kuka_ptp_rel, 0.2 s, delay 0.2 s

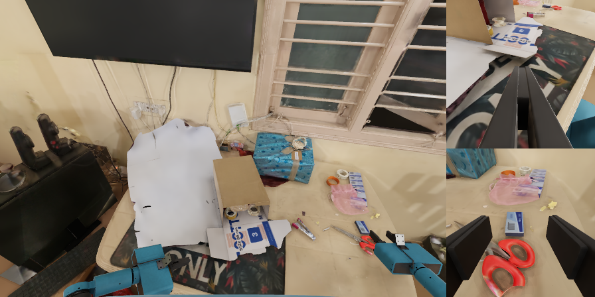R joints 80 -64 76 82 -47 -10 -104, 439 -583 75, 90 -2 -44, -2 -100 0, 53. L joints -78 -61 150 -114 -1 21 -3, 343 125 83, 41 -78 -46, -88 -47 0, 0. Torso joints 317. Base. Camera 60 -1 831, 75 0 -66, 0 -100 0

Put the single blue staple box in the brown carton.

R: PTP_REL {A1 3.34, A2 -2.76, A3 0.64, A4 -4.93, A5 -1.42, A6 2.23, A7 -1.23}
R: GRIP(61.8)
